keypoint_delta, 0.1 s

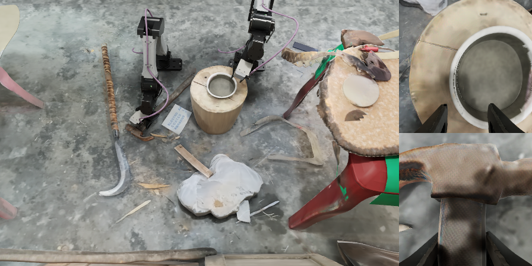R -259 1279 683, -29 88 -38, -81 -2 58, 34. L 169 966 742, -34 89 -31, -92 -24 31, 34. Camera 1297, 1 89 45, 100 -1 0

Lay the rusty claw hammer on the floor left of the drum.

R501446500473494509528497469 L501488552452456489454484485
